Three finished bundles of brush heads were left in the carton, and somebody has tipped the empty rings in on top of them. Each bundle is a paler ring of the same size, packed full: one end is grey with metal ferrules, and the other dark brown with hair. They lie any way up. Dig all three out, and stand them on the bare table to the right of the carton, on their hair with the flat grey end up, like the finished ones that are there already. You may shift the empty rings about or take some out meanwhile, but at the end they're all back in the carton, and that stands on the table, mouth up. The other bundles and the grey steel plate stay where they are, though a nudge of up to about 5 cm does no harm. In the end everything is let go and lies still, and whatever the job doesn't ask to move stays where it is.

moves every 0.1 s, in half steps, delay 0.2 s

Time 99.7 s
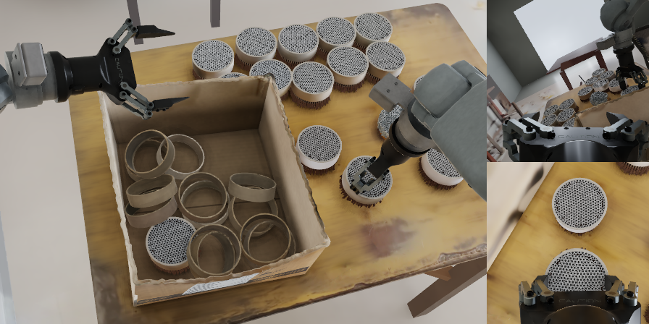C559 R564703362490599507573503568077e570578280 L486644381589523539525547415101e391600269

R500510500 Le496510499
R502506502 Le496510499
R502504500
hold
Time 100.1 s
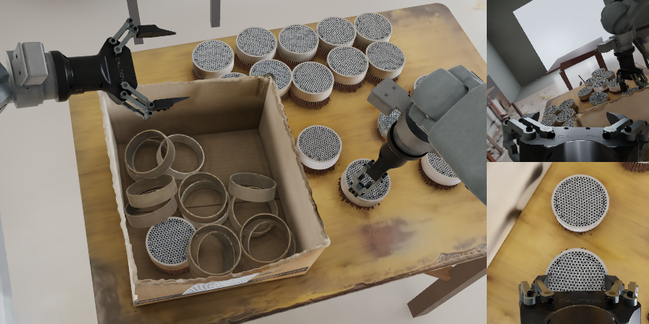C559 R564705362490599507573503568077e571579280 L486643381589523539525547415101e391600269

hold
hold
hold
hold
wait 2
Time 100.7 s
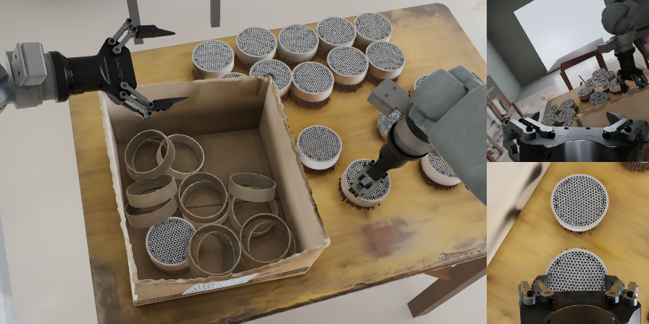C559 R564705362490599507574503568077e571580280 L486643381589523539525547415101e391601268

R500502500500500500525
R500502500500498500525
R500500500500500500521
R500500498500500500507
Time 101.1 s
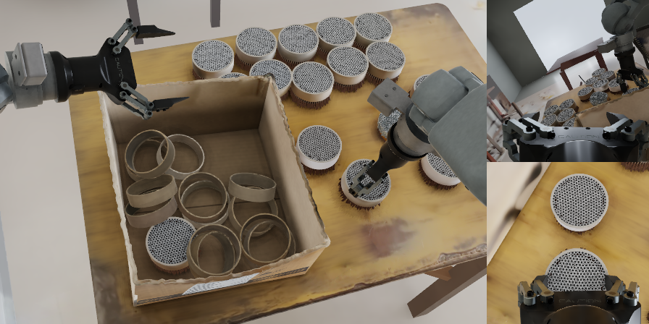C559 R564705363490599507573503568094e571580280 L486643381589523539525547415101e391601268

hold
hold
hold
R500492502
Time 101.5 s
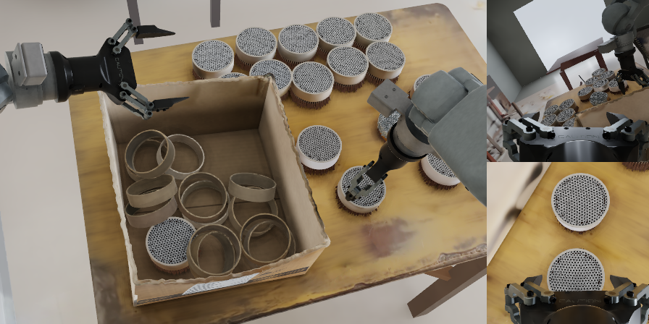C559 R564705362490599507573503568101e571579280 L486643381589523539525547415101e391601268

R500484500
R502468500
R504454499
R499430496
R493410493502502502500
